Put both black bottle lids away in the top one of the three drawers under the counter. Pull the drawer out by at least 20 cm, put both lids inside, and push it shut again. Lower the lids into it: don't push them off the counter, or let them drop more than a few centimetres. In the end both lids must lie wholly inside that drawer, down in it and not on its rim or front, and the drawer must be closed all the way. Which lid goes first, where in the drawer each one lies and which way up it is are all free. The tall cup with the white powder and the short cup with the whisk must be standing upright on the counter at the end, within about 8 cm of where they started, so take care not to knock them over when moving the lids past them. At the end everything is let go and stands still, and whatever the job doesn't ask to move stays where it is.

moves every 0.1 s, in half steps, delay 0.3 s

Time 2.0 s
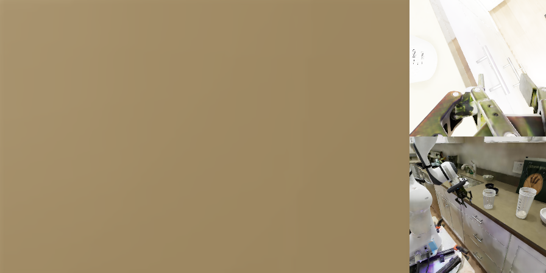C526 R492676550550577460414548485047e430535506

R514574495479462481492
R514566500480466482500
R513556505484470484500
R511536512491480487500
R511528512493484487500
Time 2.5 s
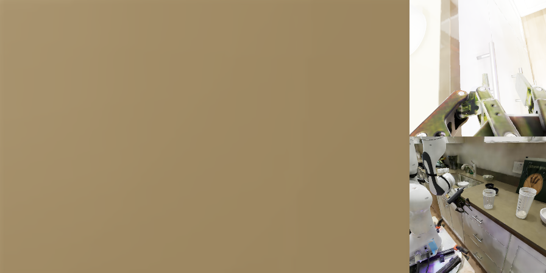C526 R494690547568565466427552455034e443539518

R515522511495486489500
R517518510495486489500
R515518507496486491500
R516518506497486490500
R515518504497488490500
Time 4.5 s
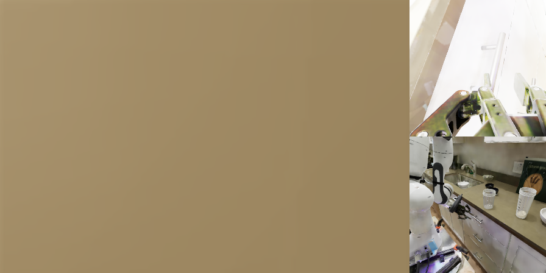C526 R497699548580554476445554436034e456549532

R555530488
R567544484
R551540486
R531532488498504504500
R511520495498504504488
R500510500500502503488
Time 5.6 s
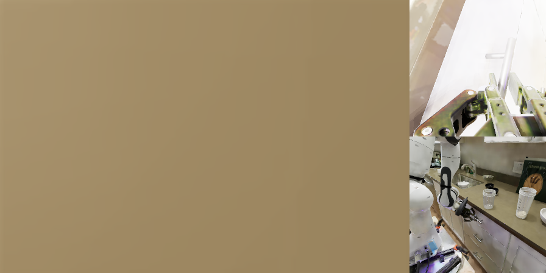C526 R507705546581553476445554436022e462554534

hold
hold
hold
R481500491494500502500
R465500478488502504500
R440498461481504504500
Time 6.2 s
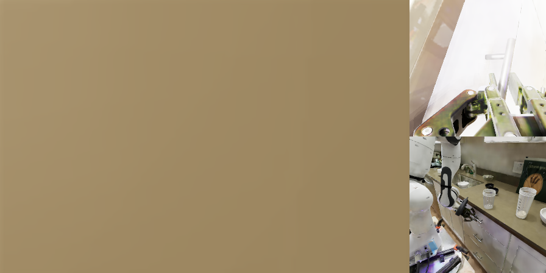C526 R507705546581554475445554437022e463554534

R421498448475506503500
R403500437476506505500
R392502428476504505500
R396504430481502504500
R396504430483500504500
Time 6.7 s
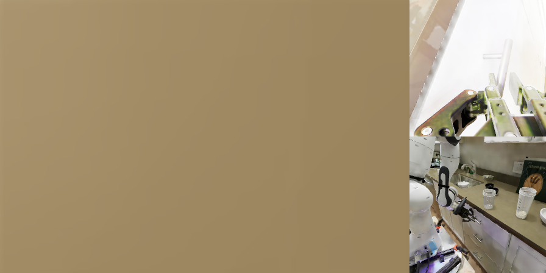C526 R501705542579553469442547433022e461554535

R398506430486500505500
R398506430489500505500
R420506444493502505500
R418506443493502505500
R415508440493502505500
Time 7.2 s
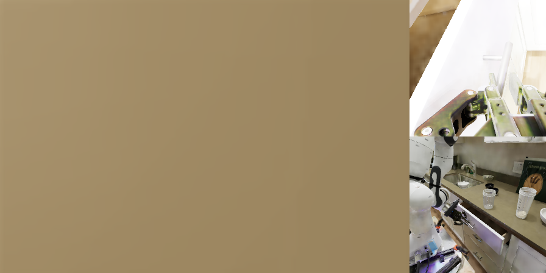C526 R486704532577552463441538429022e457554538

R411508438495502503500
R422508445
R426508448497502502500
R435508453497502502500
R441508456497504502500
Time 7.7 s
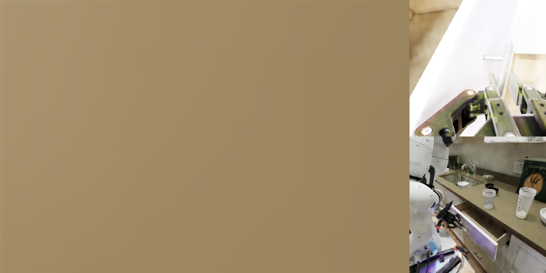C526 R474704525576552462440534427022e454554540

R448508461497504502500
R453508465
R457508467
R461508469498502501500
R462508471
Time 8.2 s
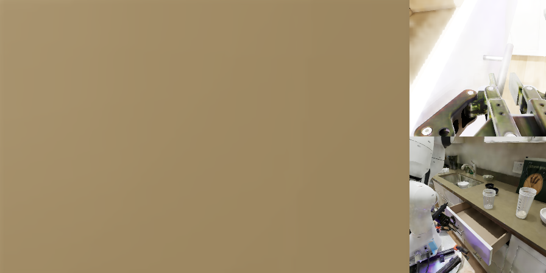C526 R466704520576552460440531426022e451555542

R462508471
R462508471498504501500
R466508473
R471508477
R478510479e501518519
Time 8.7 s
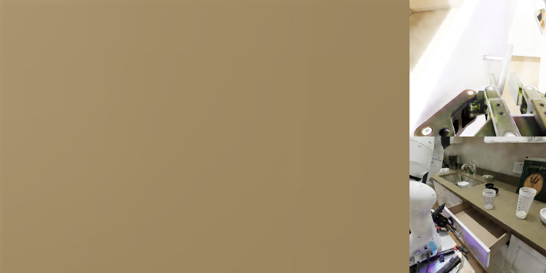C526 R463704518575552460440530426022e450555543

R480510482e503518518
R480510482
R480510482
R483510483
R483510483
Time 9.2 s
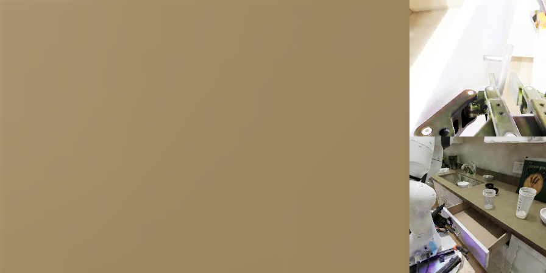C526 R462704517575552460440529426022e450556544

R483510483
R480494500
R477478519
R464452538501504504500
R455430554499504508500
R461412565500504514500
R474402570503504515500
R493402566504504517500
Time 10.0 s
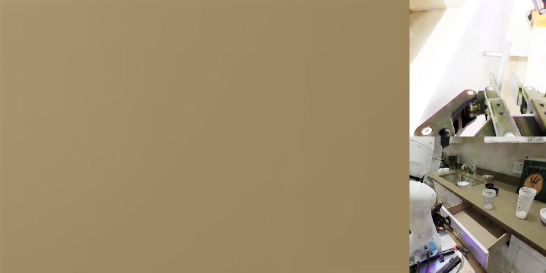C526 R456700521573553457437527427022e446552539

R508406563505502514500
R528406563511506512505
R541406567517510510505
R566406575526520509500
R587406583535530507500
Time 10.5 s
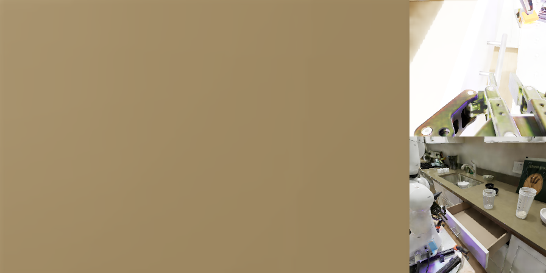C526 R449686533562562451430515430023e428538517

R589418579535532507500
R580432571530532508500
R569444562527530507500
R545464546520522508500
R543466546520522508500
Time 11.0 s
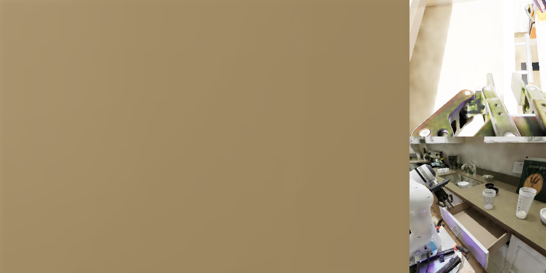C526 R463670547552571453419522446027e411535498

R545466549521522509500
R554460558524526510500
R542468549519522509500
R546472551519522509500
R547478555520524510500
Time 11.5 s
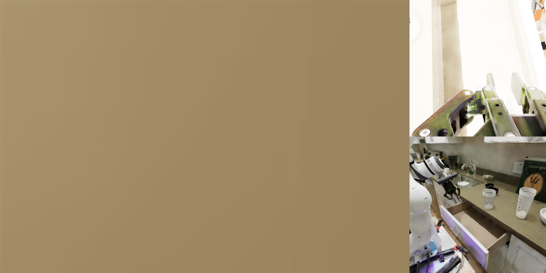C526 R474663555543578455412526461027e412535498

R554478562523528511500
R542486551517522510500
R545492556518524512500
R549498561520526510500
R557498570523528511500
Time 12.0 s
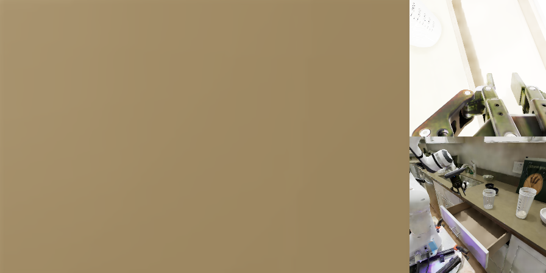C526 R485656563535584459407527477027e417535500

R545500559519524509500
R547506562520526510500
R549510565521528509500
R560510573523532508500
R549512561519526509500
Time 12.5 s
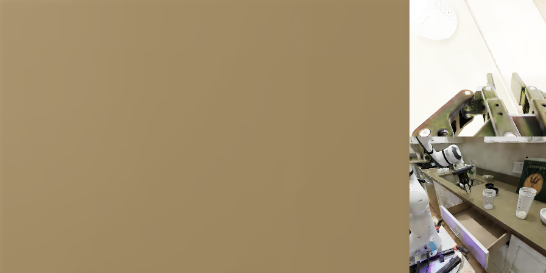C526 R495654571526589463403524491027e427535505

R551514564519526509500
R554516569521528509500
R562514576523532508500
R550512563519526509500
R554512565519528509500
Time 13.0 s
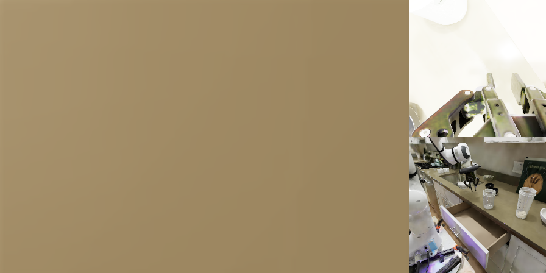C526 R506655580518594470403521507027e439536510

R554514569520528508500
R562512576523530508500
R551512564517526507500
R554514565519526509500
R557514570519528509500
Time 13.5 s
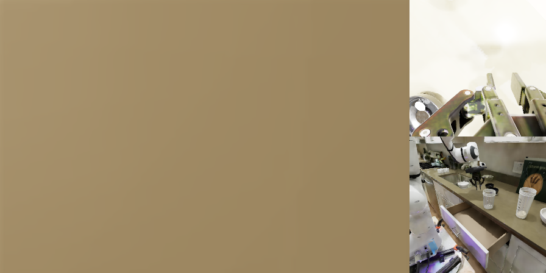C526 R518656590511597479404516523027e450540514

R561512575521530509500
R552512566517526507500
R548514559516524508500
R540514555515522507500
R534512552513520505500
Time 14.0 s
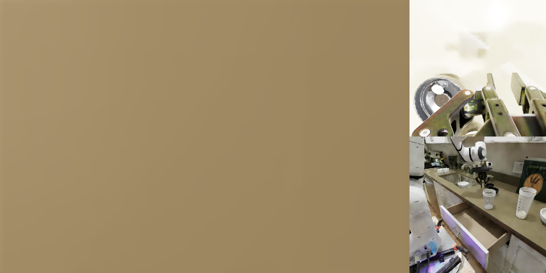C526 R530656599506599489408510538027e460544517

R528510546511518505500
R522508541511516505500
R516508536508514504500
R512508531508512504500
R510508527507512503500
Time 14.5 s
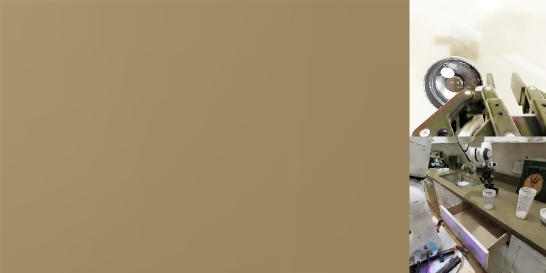C526 R537657606503600495412505547027e467549520

R510508527505512504500
R510508527505512504500
R505506524505510504500
R500508520505508504500
R496506515502506503500
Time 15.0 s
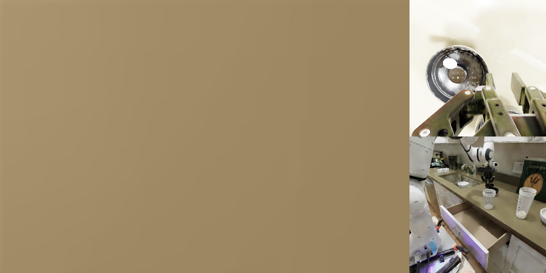C526 R541658609502600498414502551027e470551521

R494506512502506503500
R492506513
R491506511
R493506510
R494504509
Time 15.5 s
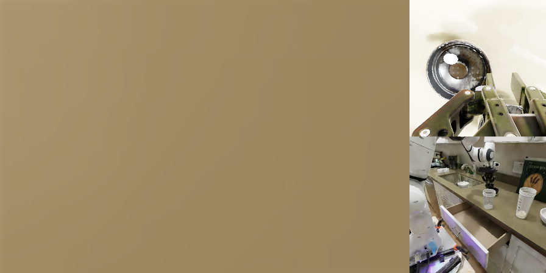C526 R541658610501600500415501552027e471552521

R497502507
R499500506
hold
hold
hold
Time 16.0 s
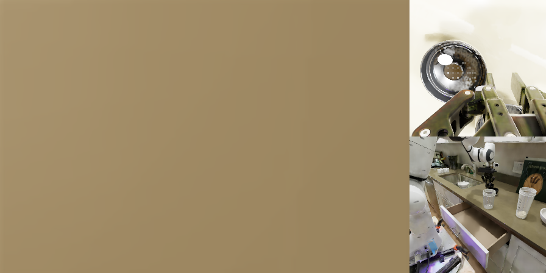C526 R540658611500600500416500554027e471552522

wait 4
R513514491
R527526483
R527538486
R520544490
R512540496
R508534497
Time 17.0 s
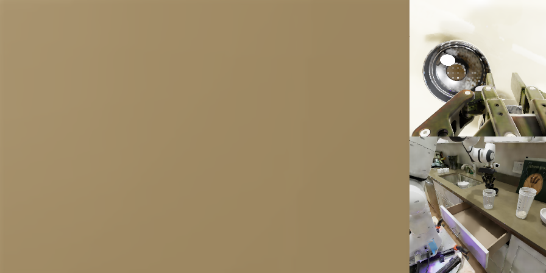C526 R543661610500600500417500555027e472553522

R508524497499494498500
R508518494499494496500
R508510494499494496473
R509506491497494495473
R506504491497494495477
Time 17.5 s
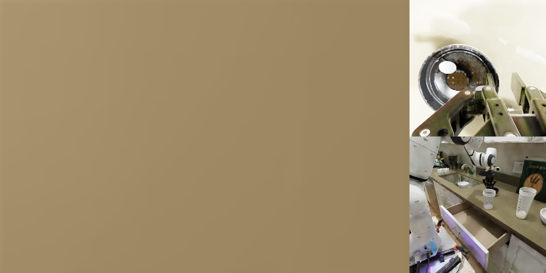C526 R543667610498600501417498556027e474555523

R506502491497494495487
R503508490498494497495
R502508489496494498500
R500508490496494498500
R500508490496496498496
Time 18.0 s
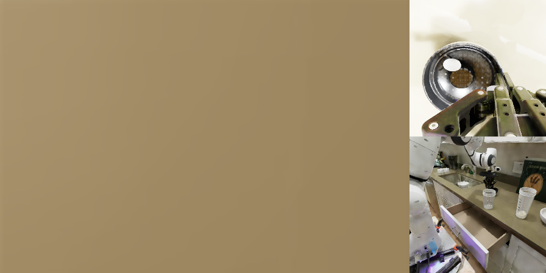C526 R544667611499600501417499555005e475556523

R499508491
R497508492
R497508492
R485462486
R476418480
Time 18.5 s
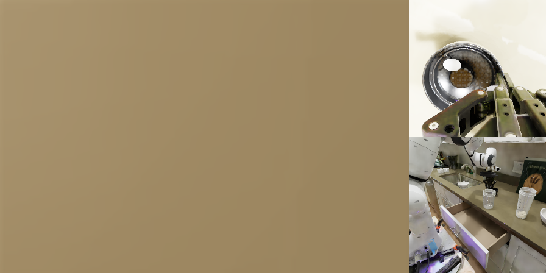C526 R545667610500600500416500554005e474555523

R476418480
R479426481
R480448482
R481470484
R485484489
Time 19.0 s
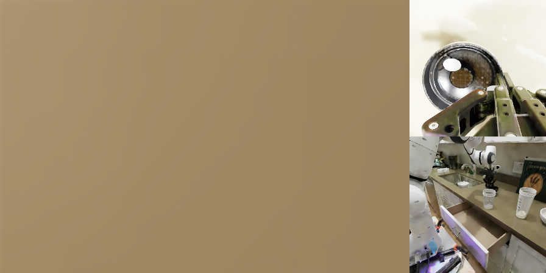C526 R544660610502600499416502554005e472554522

R491492494
R496496498
hold
hold
hold
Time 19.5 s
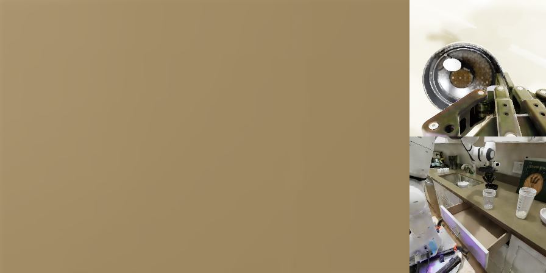C526 R542657607500600499416500554005e469550520

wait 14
R473498490
R446496477
R445496475
R430490461
R423488454499502498496
R413488447
R429490455
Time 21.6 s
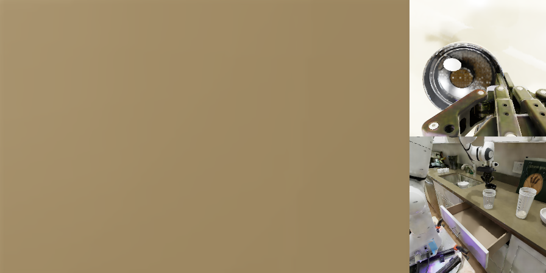C526 R535656606498600499415499553005e466548519

R428490451502504496496
R426492448502504496496
R418492443502504496496
R436494452503504493496
R437494447503502493496
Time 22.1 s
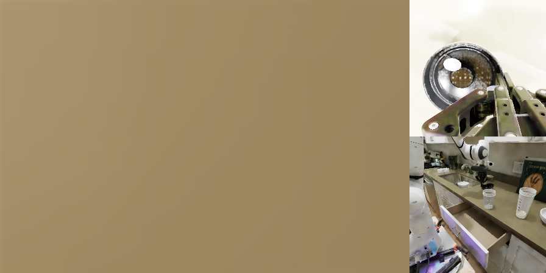C526 R521654600496600498416498554005e456542514

R435494441503502493496
R428494434503502493496
R445494444503502493496
R446494438503502493496
R444494432503504493496
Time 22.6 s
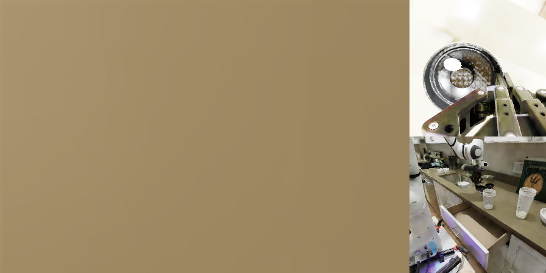C526 R508653592494600497417497555005e443537510

R439496425503504493496
R450496437503502493496
R451496432501502492496
R450496427503502493496
R446498418503502493496
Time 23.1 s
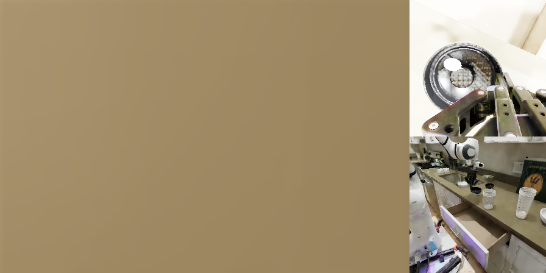C526 R497652582493600496418496557004e429535504

R457496430503502493496
R455500427503502493496
R451506425
R445512416502502496496
R457510433
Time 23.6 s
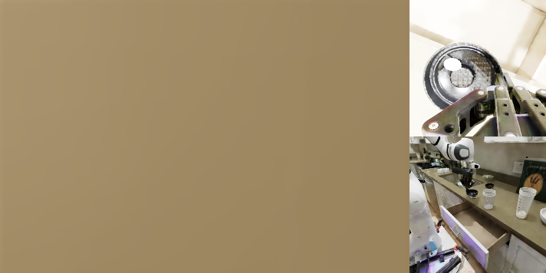C526 R489652571494600496418497558004e415535497

R463528438
R466546443500502497496
R468566442
R480554458
R490566473505502497496
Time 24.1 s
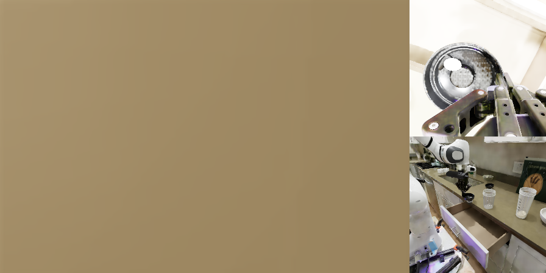C526 R480656559493600495419498559004e406537491

R500574486505502497496
R503590490
R502578496
R502584499503502500496
R504590502
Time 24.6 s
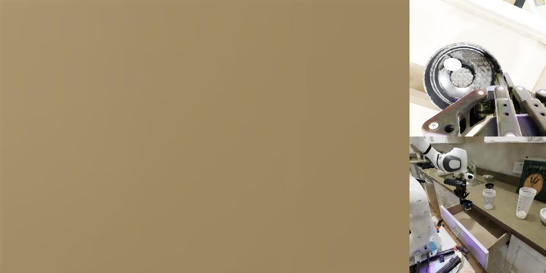C526 R478668552494600495420498560004e407536492

R507600503500502500496
R506584501
R507588503
R508592504
R509596506
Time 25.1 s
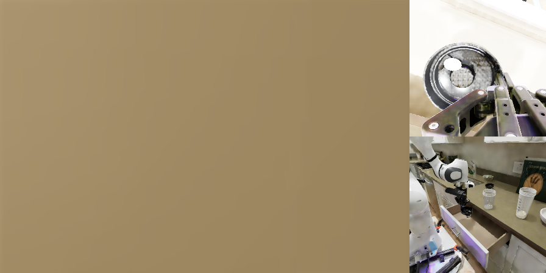C526 R477683551492600495420497560004e421534499

R505576507
R501570509
R502562513
R506554515
R505550514
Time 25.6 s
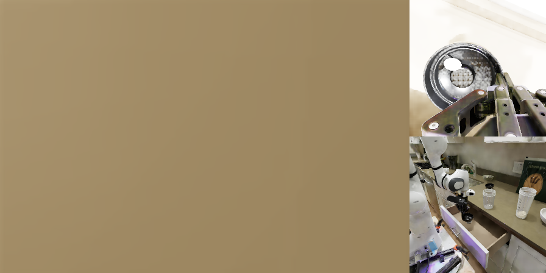C526 R477696550492599493420498560004e439536507

R505544514
R502538513
R499532516
R499528516
R498526514
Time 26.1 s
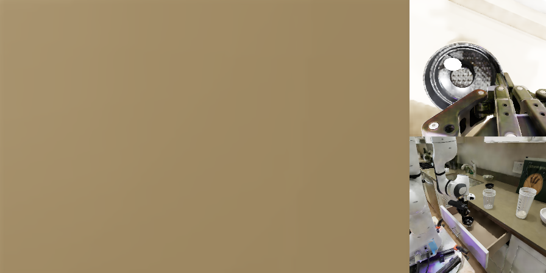C526 R478704550492599493420498560004e451539511

R498526514
R498522514
R498516514504502499518
R498512514504502499518
R498508511503502498517
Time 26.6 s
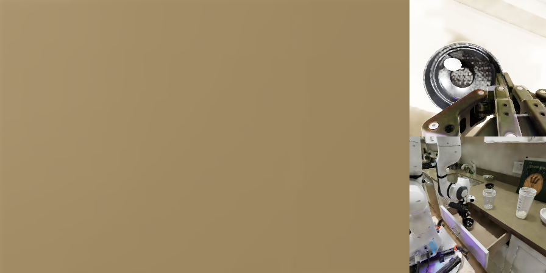C526 R478708550492599493420498560004e456542514

R500506510505500497507
R499506508
R496504508
R495504503
R496502501
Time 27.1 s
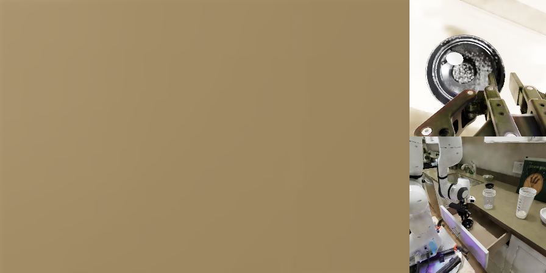C526 R479709551493600495420497560023e458543515

hold
hold
hold
hold
hold
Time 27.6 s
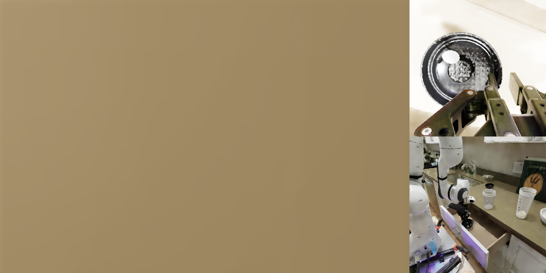C526 R478710552493600495420497560023e458543516

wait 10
R500478500
R498460501
R499442498
R501428492
R503412490
R503400493497494500500
R500374500497488500500
